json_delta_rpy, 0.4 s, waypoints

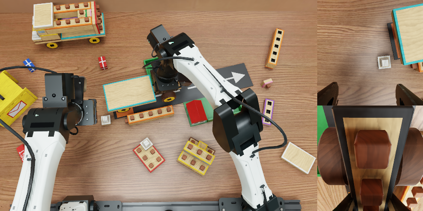R 390 31 76, -6 25 -96, -97 -22 1, 31. L 285 251 170, 42 1 -91, 1 -100 0, 60. Camera 31 40 899, 34 -1 -94, -2 -100 0

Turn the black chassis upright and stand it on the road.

{"right": {"position": {"x": 3.9, "y": 0.0, "z": -6.4}, "rotation": {"roll": 1.3, "pitch": -1.1, "yaw": 0.0}, "grip": 0.00}, "left": {"position": {"x": 0.1, "y": 0.0, "z": -0.8}, "rotation": {"roll": 0.0, "pitch": 0.2, "yaw": 0.0}, "grip": 0.65}}
